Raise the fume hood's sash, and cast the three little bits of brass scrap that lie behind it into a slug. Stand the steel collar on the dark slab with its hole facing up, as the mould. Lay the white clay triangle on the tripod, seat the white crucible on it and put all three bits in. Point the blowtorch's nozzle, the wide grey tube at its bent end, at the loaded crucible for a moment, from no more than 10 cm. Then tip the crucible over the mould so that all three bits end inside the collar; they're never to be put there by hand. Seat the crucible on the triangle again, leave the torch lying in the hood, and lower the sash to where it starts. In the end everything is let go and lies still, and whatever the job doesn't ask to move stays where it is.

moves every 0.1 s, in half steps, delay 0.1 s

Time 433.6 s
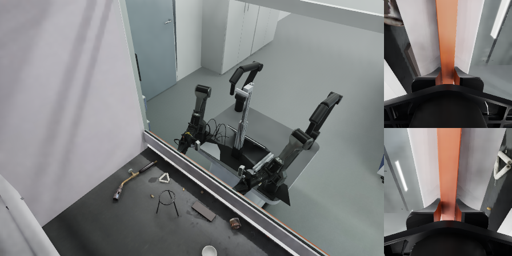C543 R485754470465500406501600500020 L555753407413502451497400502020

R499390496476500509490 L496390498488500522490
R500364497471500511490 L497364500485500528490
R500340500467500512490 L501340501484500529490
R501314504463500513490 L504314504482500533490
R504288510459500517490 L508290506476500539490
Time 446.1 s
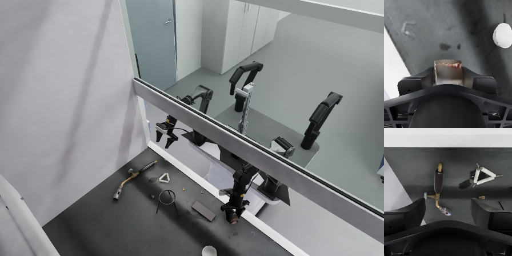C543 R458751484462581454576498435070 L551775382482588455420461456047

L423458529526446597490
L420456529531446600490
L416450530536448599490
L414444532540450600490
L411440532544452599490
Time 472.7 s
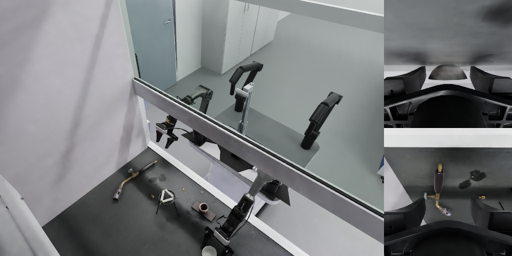C543 R458751484462581455576498435070 L525786343437547438570499429080

L500494500500500500490
L501494499500500500490
L500496500500500500490
L500496500500500500490
L501496499499500501495
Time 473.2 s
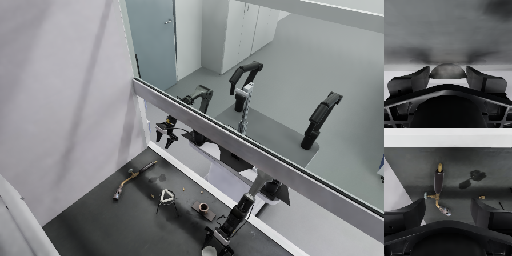C543 R458751484462581455576498435070 L525786343438548438570500429066

L500496500499500501495
L500498500499500501495
L501498499500500500505
hold
hold
hold
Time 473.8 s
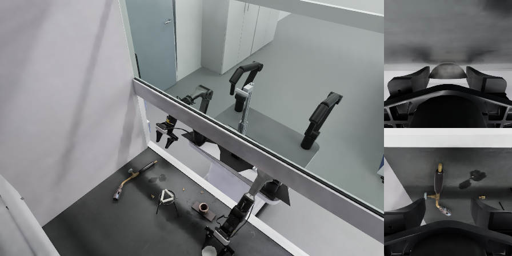C543 R458751484462581455576498435070 L525785343437547438570500429066

hold
hold
L494474494497500503500
L490446490494500506500
L476408509494504506500
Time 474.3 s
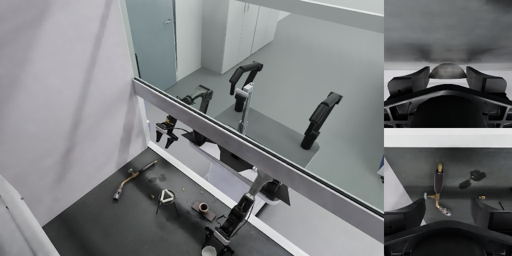C543 R458751484462581455576498435070 L524784343437547438570500429066

L464384532496508504500
L442380569496516501500
L418386600497524500500
L408400618499528499500
L406410622500528497500
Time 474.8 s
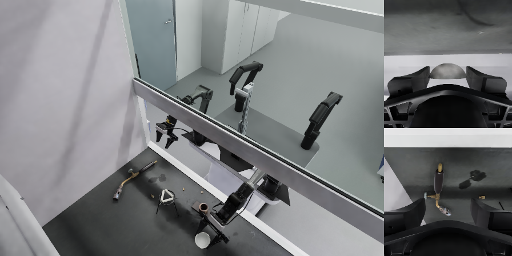C543 R458751484462581455576498435070 L512758354429542443562499422066

L415420617500528497500
L419428610501526499500
L428436598499524499500
L435442592500522500500
L440450585500520500500
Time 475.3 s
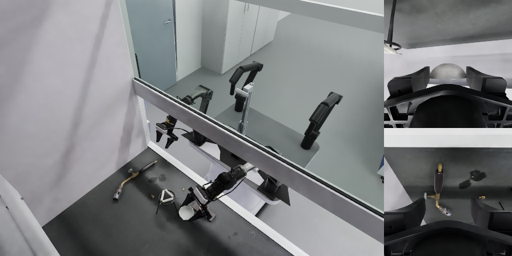C543 R458751484462581455576498435070 L495741374420540456548498412066

L441458580503520500500
L438466580503520500500
L436470580501520499500
L434486582502520496500
L433498583503520494500
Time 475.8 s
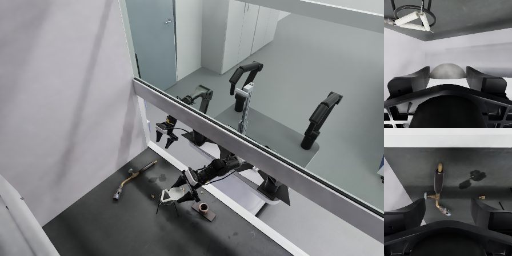C543 R458751484462581455576498435070 L483729389414538466536498407066

L437520568503518492500
L443538551505514490500
L455548528505510490500
L466552513505506490500
L477550508505504490500
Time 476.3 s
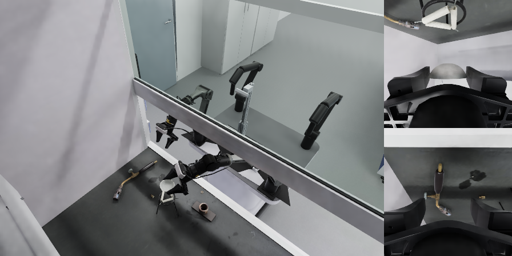C543 R458751484462581455576498435070 L474733397413542473529498404066

L486546508505502490500
L491530508503502494500
L494516511
L495510510
L495510510
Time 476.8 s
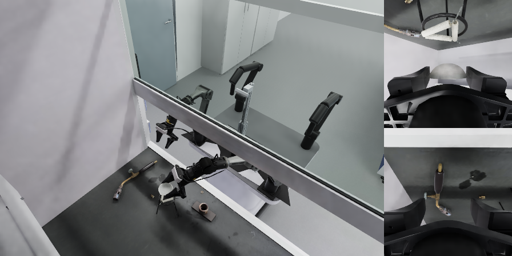C543 R458751484462581455576498435070 L472739397415546474529499404066

L495510510
L495508510
L495506510
L496504507
L498504504
hold
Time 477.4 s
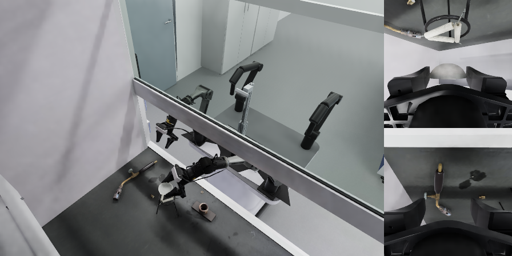C543 R458751484462581455576498435070 L472740398415546475528499404066

hold
hold
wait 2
L499506499
L499514499
L500530497
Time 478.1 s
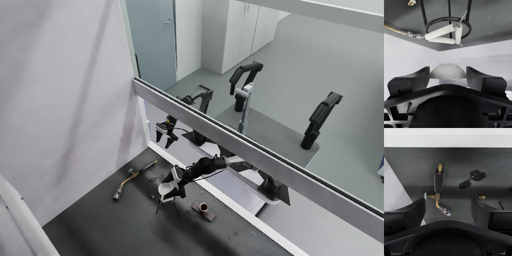C543 R458751484462581455576498435070 L472741398415546475528499404066

L500540497
L500538497
L503524497
L503512497
L504504496
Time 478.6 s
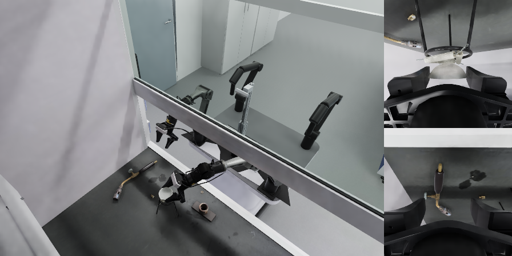C543 R458751484462581455576498435070 L471752398416548475528500404066

L504496496
L504498496
L504498496
L506498497
L506498497
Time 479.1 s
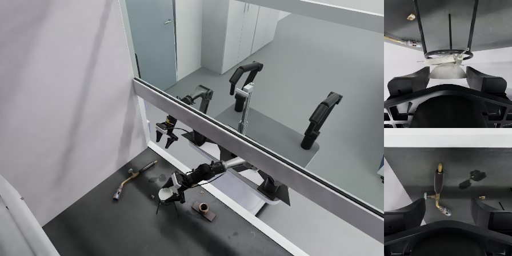C543 R458751484462581455576498435070 L471752398415546475528499404066

L506498497
L506498497
L506498497
L504498496499500499518
L503498497499500499518
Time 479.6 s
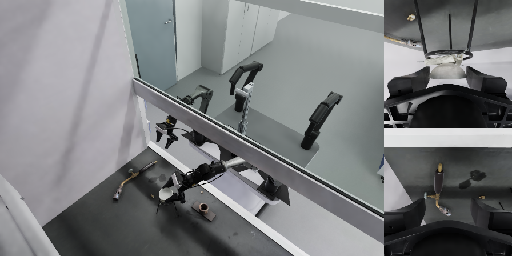C543 R458751484462581455576498435070 L471752398415546475528499404072

L501498499499500499511
hold
hold
L501496499
L500496500
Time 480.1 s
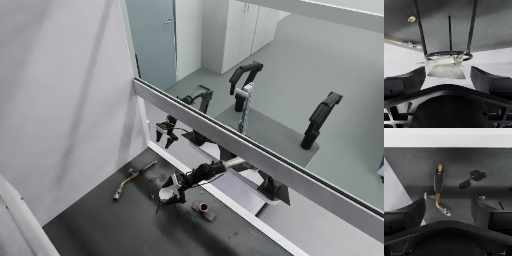C543 R458751484462581455576498435070 L472752398415547475527499404083

L500496500
hold
hold
L499486499
L500476500498500504500
R499496499 L504460502
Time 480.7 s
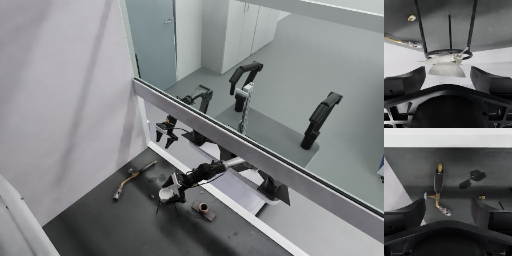C543 R458751484462581455576498435070 L472750398415546475527499404083

R499494499499500501500 L510454502
R502486487497496503460 L520458503500500500500
R504482475497492503460 L527466505502500496500
R523488443501480501474 L540470504503498492500
R541502415509468497494 L552472500503498489500
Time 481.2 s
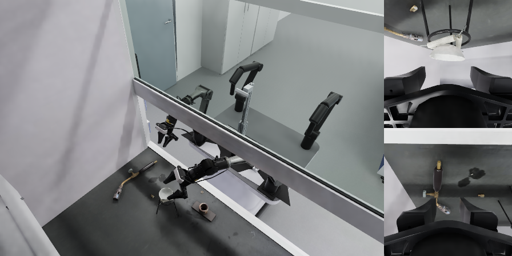C543 R458749481463580453578499437031 L475742400415547476527499404083

R564520387514456495500 L571480493505494487500
R576530373517448492500 L584494490505492485500
R586536367519446493500 L597518486508490479500
R591536367516448493500 L604536482509490475500
R593538374514450495500 L618550476511486473500
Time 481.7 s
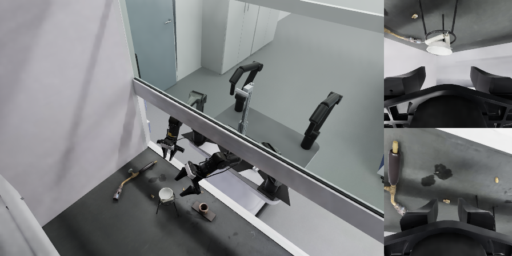C543 R471757454482587455594501466030 L494735398420554473532499405083

R592538379514454495500 L629556477512484472500
R585540400513460496500 L641562474512482472500
R577540419511464495500 L648566473514480471500
R564546451511474495500 L652570472515476472500
R553550475511480495500 L654574473516474471500
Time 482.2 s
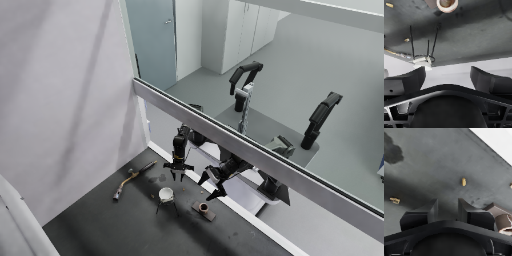C543 R486771432496593462600501492030 L525739394432565466544500410083

R537532493507488496500 L654578473518472472500
R524512496502492496500 L655580472519470474500
R516490499497496497500 L652582472519466474500
R513482502494496497500 L649582474520464475500
R511476506494498497500 L629580477520466478500
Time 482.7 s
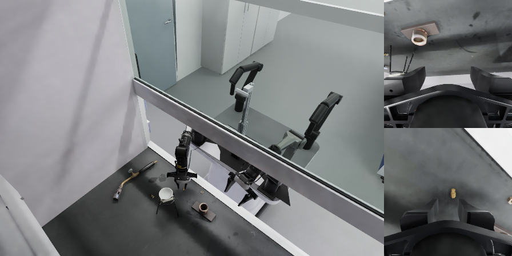C543 R489780430499594467600500497030 L558743390447572456563500422083

R513474507494498497500 L610578479522468479500
R512474510 L573570484519478482500
R512474510 L544564488517486483500
R512474510 L520560492519494485500
R511474509 L507558493519496485500
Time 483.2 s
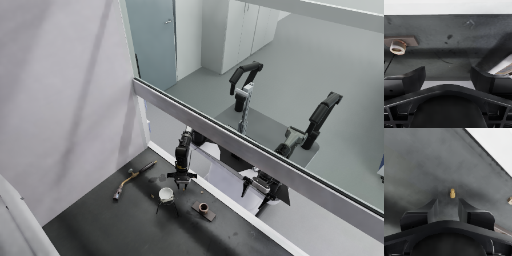C543 R489781430500594466600499497030 L574746388455575451574500433083

R507478507 L502558496517498486500
R504486504 L499556496516500485500
R503496503 L496556496517500486500
L496556496517500486500
L496550496516500488500
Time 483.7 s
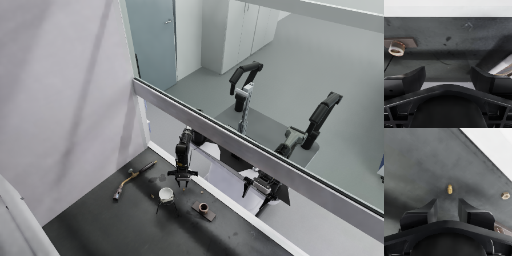C543 R490777431500594465600499497030 L575747388457576452575500433083

L497540497510500490500
L499524499506500494500
L499510499
hold
hold
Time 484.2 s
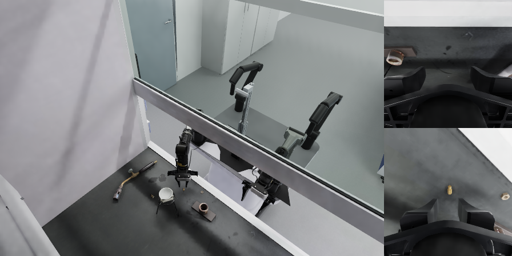C543 R490777431500594465600498497030 L575753388460581456575501434083

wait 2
R500508497
R500516497
R502530493
R500544489
R500548489
R502548490
R500536494
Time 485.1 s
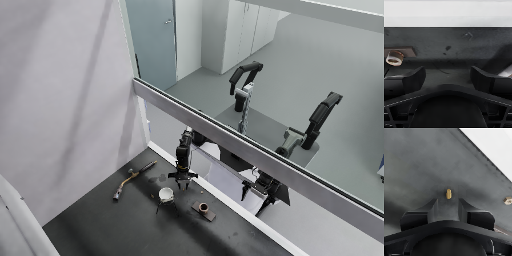C543 R491783430500594465600499497030 L575753388461581456575500434083

R500526494
R500518497
R500514497
R500512500
R500512500
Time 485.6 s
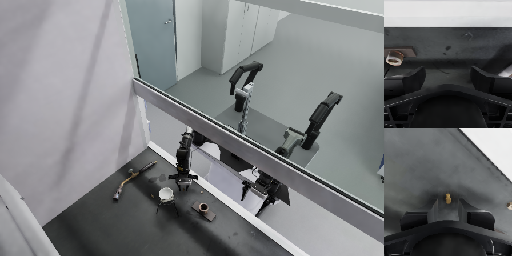C543 R491784429500594465600499497030 L575753388461581456575500434083

R499512499
R499512499
R500510500500498500495
R500506500500498500495
R500504500500498500490
R499502501501500501490
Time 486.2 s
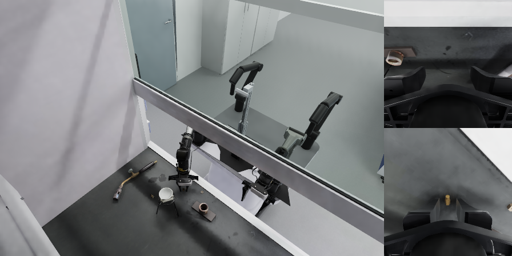C543 R491785429501593464600498498022 L575753388461581456575500434083

R499502501503500500490
R497502503503500500491
R497502503503500500493
R497502503501500501495
R497502503501500501495
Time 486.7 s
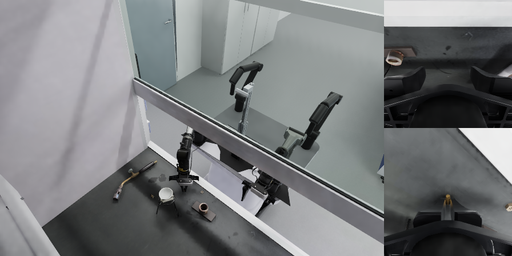C543 R492785429501593464600498499007 L575753388461581456575500434083

R497502503501500501495
R499502501501500499495
R499502501501500499505
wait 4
R497486494497500500500
R496472487493500501500
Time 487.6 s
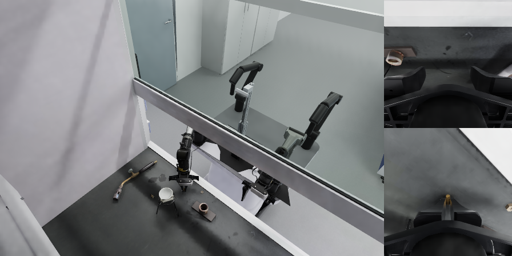C543 R492785429501594465600498499007 L575753388461581456575500434083

R496456490494502503500
R499444493493502501500
R497430500490506501500
R496422507486508502500
R484396507474516505500
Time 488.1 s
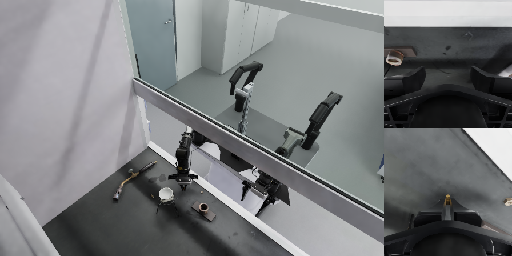C543 R491781429501594465600498498007 L575753388461581456575500434083

R476372504463520507500
R466356499450526509500
R459348492440528510500
R454328466430526511500
R452308444425524511500
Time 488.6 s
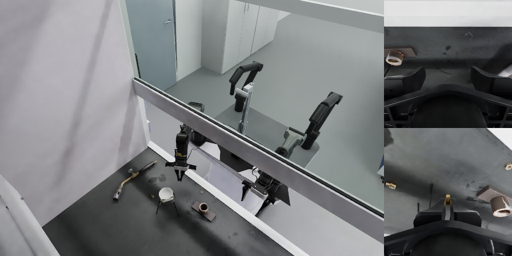C543 R485757430490581443598500483007 L575753388461581456575500434083

R457322425430518511500
R461334415437512512500
R467366416447508511500
R470396416456506509500
R472420421463504507500
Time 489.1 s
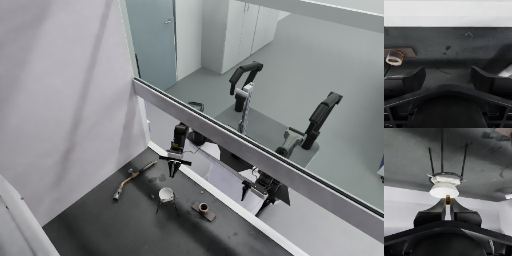C543 R477736415481561423597498475007 L575753388461581456575500434083

R475424427464504509500
R479430437467502509500
R483434444469502508500
R488446456473502506500
R491454464477502505500
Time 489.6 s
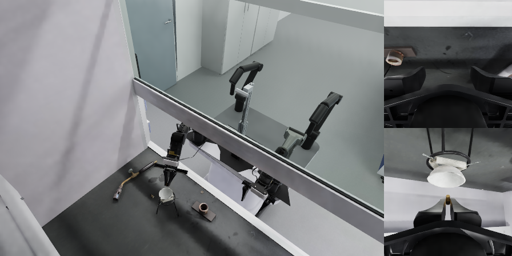C543 R473736404479556420596498474007 L575753388461581456575500434083

R495462474480502505500
R496464482482502504500
R499452487482502504500
R500442492480500505500
R502436493479500506500
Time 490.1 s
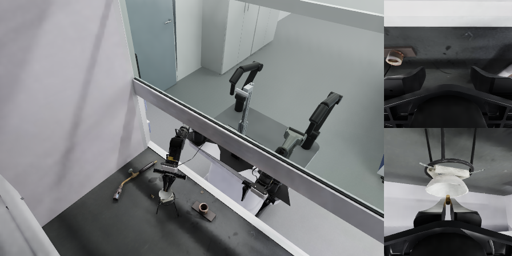C543 R472742402479558421596498473007 L575753388461581456575500434083

R502432493479500506500
R502432493477500505500
R502432493477500505500
R502436496480500505500
R503446497483500505500
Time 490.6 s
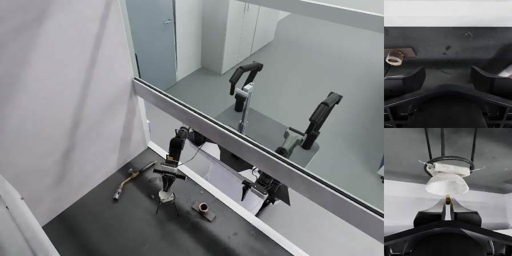C543 R472739401479555419596498473007 L575753388461581456575500434083

R503460500489500503500
R503478500493500501500
R501496499
R501504499
R501506499
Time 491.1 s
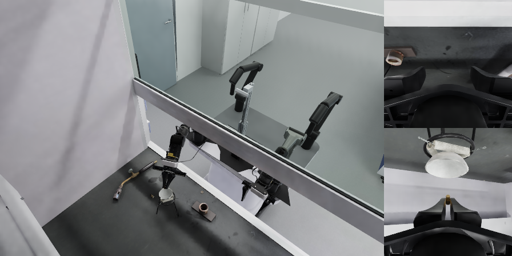C543 R472733401478549416596498473007 L575753388461581456575500434083

R501506499
R500506500
R500506500
R500506500
R500506500
R500506500
R500504500
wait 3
R499510499
R499518499
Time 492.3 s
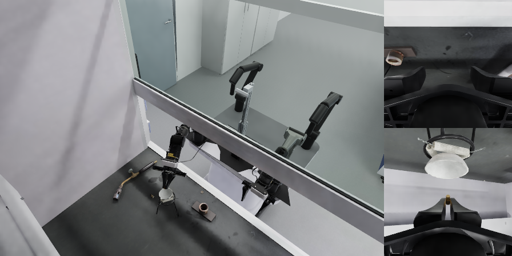C543 R472734401478550416596497473007 L575753388461581456575500434083

R499532499
R497540500
R500538500
R500536500
R501528499
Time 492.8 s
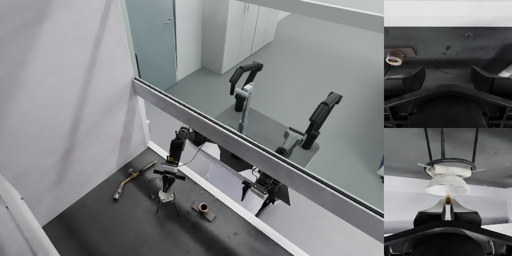C543 R471743401478551417596497473007 L575753388461581456575500434083

R500520500
R500510500
R501502499
hold
R503496500
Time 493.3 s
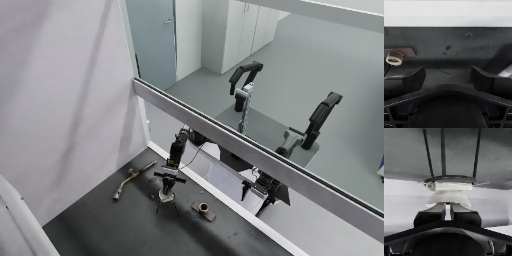C543 R471747401477550416596497472007 L575753388461581456575500434083

R501496501
R501496501
R501496501499500501514
R503498500500500500509
hold
hold
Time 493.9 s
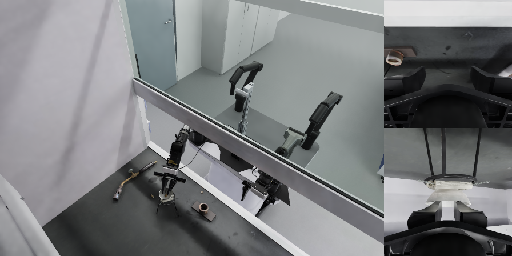C543 R471746401477550416596498473016 L575753388461581456575500434083

hold
hold
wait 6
R500484500497500503500
R500472500494500503500
R500454506494500503500
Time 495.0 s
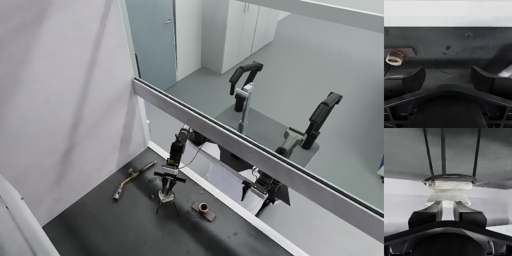C543 R471746401477550416596497472016 L575753388461581456575500434083

R503440511494500503500
R509448521501500501500
R515464530509500497500
R531484539516498493500
R547500541520498489500
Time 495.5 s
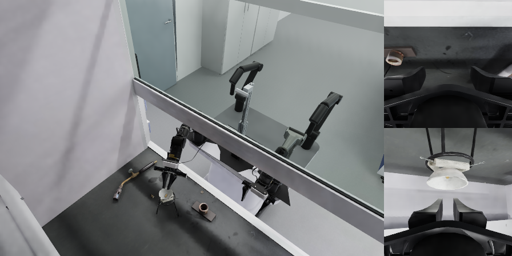C543 R473738405478552417596497472016 L575753388461581456575500434083

R557518540523498489500
R560532534524498488500
R557550531526498489500
R556566530529498489500
R559580533531498490500
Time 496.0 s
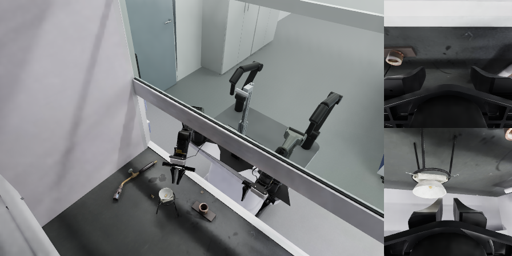C543 R485740411484564425596492473016 L575753388461581456575500434083

R561584536534498490500
R571594540540498490500
R581602545544498491500
R591614552550500491519
R595626556554500493519
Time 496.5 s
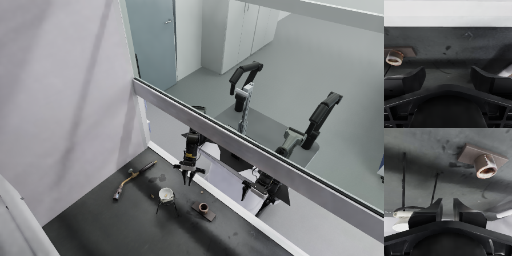C543 R501753418491579439596490473025 L575753388461581456575500434083

R585628555552500497510
R574630552551500501500
R548618540542500504500
R529606533535500505500
R509584524527500505500
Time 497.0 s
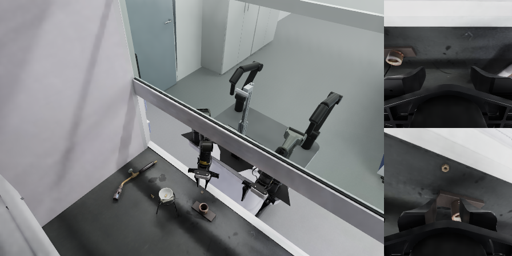C543 R518769424494590458596493472034 L575753388461581456575500434083

R495568521521502505500
R490552518517502506500
R490544518514500506500
R490540518514500506500
R490540521515500505500
